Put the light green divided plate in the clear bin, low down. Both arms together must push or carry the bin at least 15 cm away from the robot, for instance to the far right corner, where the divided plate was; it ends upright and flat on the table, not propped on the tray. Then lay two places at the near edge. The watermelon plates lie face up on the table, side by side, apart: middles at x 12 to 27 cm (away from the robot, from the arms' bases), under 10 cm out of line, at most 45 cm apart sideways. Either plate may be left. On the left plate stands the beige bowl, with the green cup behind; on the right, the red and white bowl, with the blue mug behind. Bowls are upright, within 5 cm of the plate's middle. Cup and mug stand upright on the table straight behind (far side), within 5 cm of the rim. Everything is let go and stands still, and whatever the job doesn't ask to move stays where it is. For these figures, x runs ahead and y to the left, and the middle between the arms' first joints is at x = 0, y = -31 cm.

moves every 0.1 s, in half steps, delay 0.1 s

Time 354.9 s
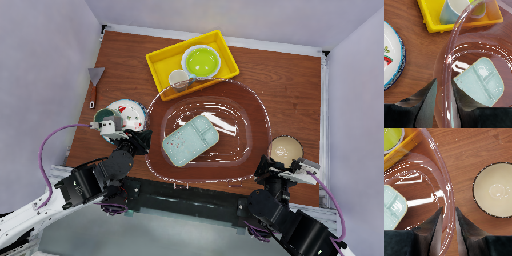C578 R556643256523540589593517468015 L460650279522543588590456499018

R517458550495496505490 L568378589519508463490
R514450555499492504490 L571380597522508469481
R506454554500486502490 L562392592523508474480
R494468543498482502490 L547410572521506477480
R494468545498482502490 L547408574521506477480
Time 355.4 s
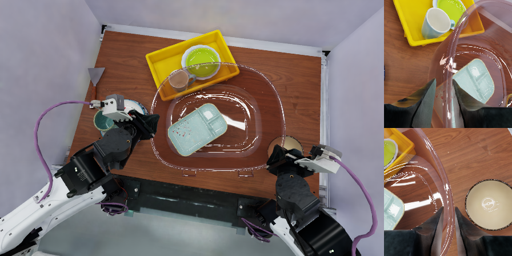C578 R565634264531541586590517460014 L469637292528541587586450496021

R497466547498482502490 L550404578523506476490
R504460554500482502490 L557394589523508476490
R494466545502480502490 L550402578525508476490
R503460548504480501490 L554402577523508476490
R511456551504478501490 L558400576521506475490
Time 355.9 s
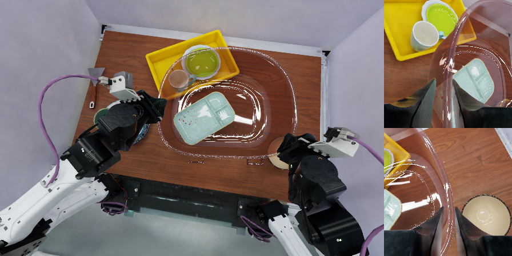C578 R570630272533543584589514457014 L475631302530541586586450493022

R518450554504478501490 L566400577519508475490
R524448555506476501490 L573402574519504475490
R526450555508474501490 L572408564517502475490
R530454552508474501490 L573410560517500475490
R536456549508470499490 L580410553516498473490
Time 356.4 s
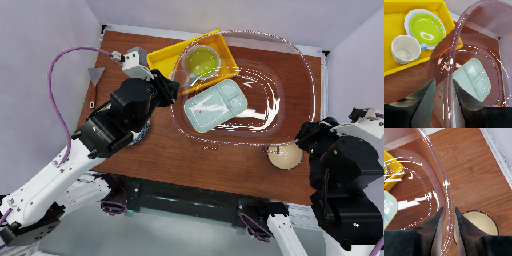C578 R583623279536544582588512455014 L488623312535540585585449489023

R541456547508470497490 L582412549516494471490
R541456547510468497490 L577412545516492471490
R543458546512466496490 L581418541514492470490
R545458544514466498490 L580420537514490470490
R547458542514466498490 L578424535513490468490
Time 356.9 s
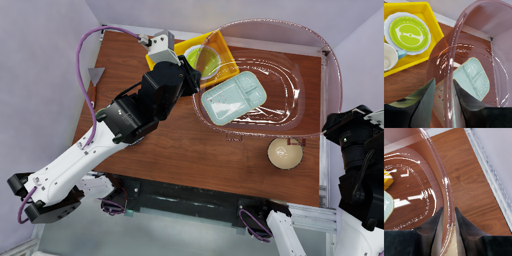C578 R599620283537547580589508455013 L505618316536539584585448488024

R547462544518466497490 L580434539512490470490
R549468543518468495490 L583440542512490470490
R542472540518468497490 L577444543512490472490
R538486539518470495490 L578450547514494470490
R534500538518472497490 L578452549515496467490
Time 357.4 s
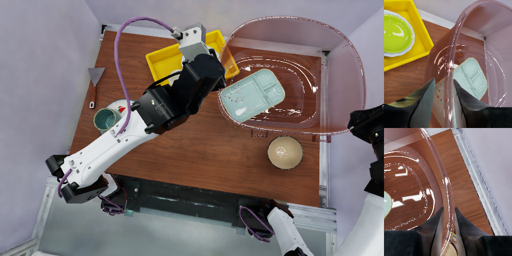C578 R615622285537549579589507454013 L522618319537541584585448487024

R532512536518474499490 L580452553517500467490
R530530536518478499490 L576462562519502467490
R529544534516480500490 L573472570519504467490
R525546533516482500490 L565472573519506467490
R523540531520486499490 L564468580523508464490
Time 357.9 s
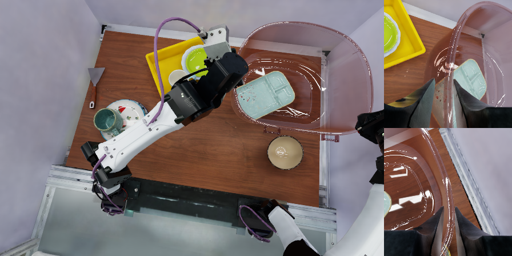C578 R626633284541551576586507449013 L535628324540542581585449485024

R519538532522488497490 L561464586527510464490
R513536532524488497490 L555458589527512464490
R511538533524490497490 L556460591527512464490
R511538533524490497490 L555462589529512461490
R507532533523490495490 L549456584527512462490
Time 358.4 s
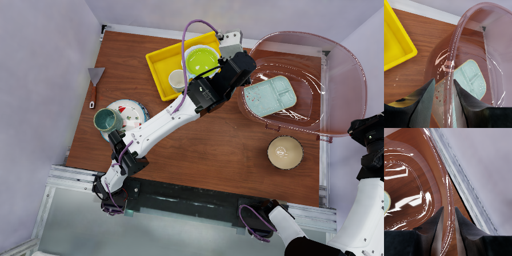C578 R633646283547552572581507442014 L546641332546542578583449478024

R505528534523488495490 L541464575525510466490
R503524534522488497490 L536468569522510471490
R503522534522488497490 L534474566520508473490
R501518534522488497490 L529484558519506479490
R499518533521488495490 L524500551516506484490
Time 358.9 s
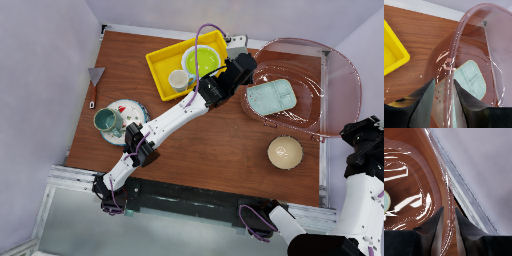C578 R637657283552552568577506437014 L553653337551542575581448474024

R497516533520486495490 L517510544514506488490
R495502535522486497490 L512500541515506490490
R495492537523484495490 L507502537513506492490
R495486537523486495490 L505502536513504492490
R493490535523486495490 L503510532512504496490
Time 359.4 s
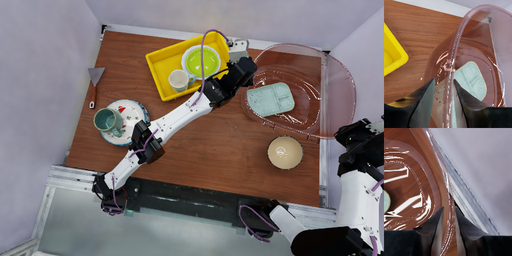C578 R638663282553553566576504435014 L555659339552543574581448474024

R491494534522486497490 L498518531510504499490
R491498534520484497490 L498526527508506501490
R489500532518484499490 L496530525507506503490
R486504530516484500490 L493536523505504503490
R486506528516484500490 L493542521505506505490
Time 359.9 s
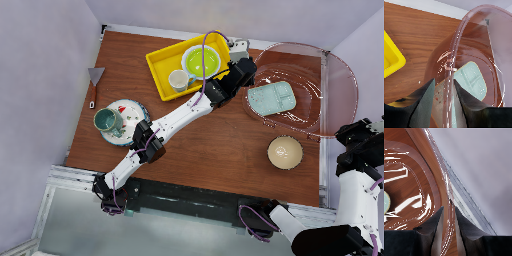C578 R639663283555550567576504435014 L556660339552541575580447473024

R486510526514486502490 L491548520503506508490
R484512527514486502490 L491552520503506508490
R484512527512486502490 L491554520501506510490
R483514525512486502490 L488552518501506510490
R481514525513484504490 L488552518501504510490
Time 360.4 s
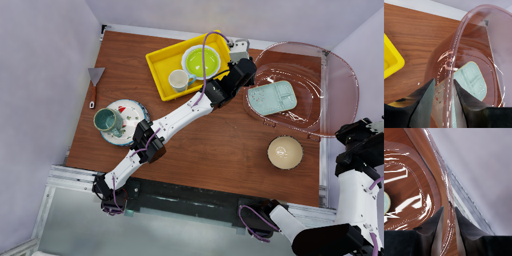C578 R639663284556548567576504435014 L556660340553540575580447472024

R481514523513484504490 L488550518501506510490
R481514523511484504490 L488550518501506510490
R481514523511484504490 L488550518501506510490
R481514523511484504490 L488550518501506510490
R481514523511484504490 L488550518501506510490
R479514521511484504490 L488548516501504510490
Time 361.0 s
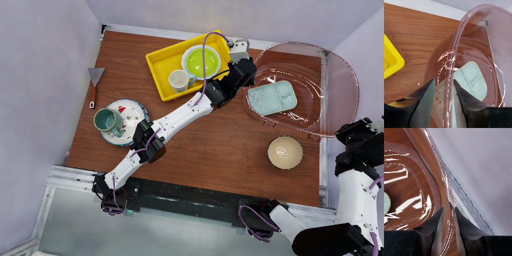C578 R640663284556547568576504435014 L557661340553539575579446472024

R479516521511484506490 L488542514501504510490
R477518520511484508490 L486536512501502510490
R476518518509484509490 L485534510499500510490
R476518518509484509490 L485536510497500510490
R476518518509484509490 L483536509496498511490
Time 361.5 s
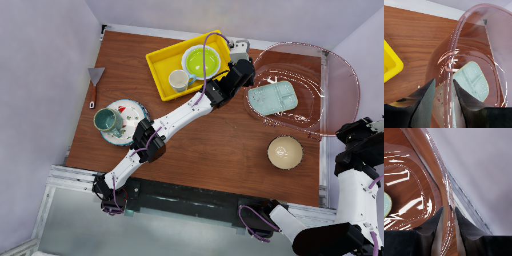C578 R640663284557547568575503434014 L557662341555538575579447469023

R476518518509484509490 L483534509496498511490
R476518518509484509490 L483534509496498511490
R476518518509484509490 L483534509496498511490
R476518518509484509490 L483536509496498511490
R476518518509484507490 L483534509496498511490
R476518518509484507490 L485534508497498510490
R476518518507484509490 L485534508497498510490
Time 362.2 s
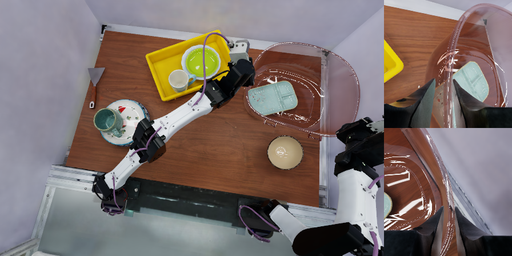C578 R640662285557546568575504434014 L557662341555538575579447469023

R476518516507484509490 L485534508497498510490
R476518516507484509490 L485534508496498511490
R476520516507484509490 L485534508496498511490
R476518516507484509490 L485534508497498510490
R476518516507484509490 L485534508497498510490
R481494525512482502490 L482550505494500515490
R489470532520482495490 L478566503490500518490
R489472532520482495532 L478566503490500518522
R488472530520482495532 L478564501490498518522
R488474530520484497528 L480564501490498518520
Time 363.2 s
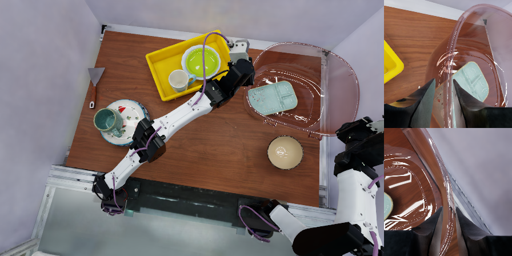C578 R640661286556543570577503436043 L556660344555534576577445469042

R489482522516488502500 L485580482485502524500
R491484520516492502500 L495592462482506529500
R490486518514492502500 L496596458480506531500
R492486517514494502500 L496598456481508533500
R492440517518492499500 L477568455481508533500
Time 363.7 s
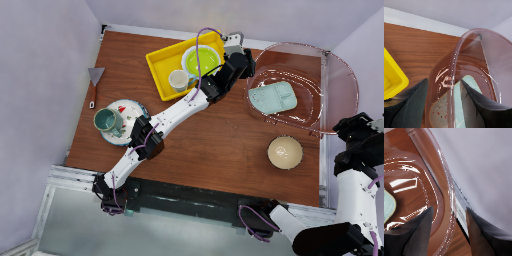C578 R640661287555543572578503438044 L554658348554530579576443470044

R492394517520492497500 L461536451481508533500
R494388511516494500500 L460508449482508531500
R495388507516498500500 L466474448485508524500
R492420497511500504500 L471458454489508520500
R491456493505502509500 L475468455489508520500
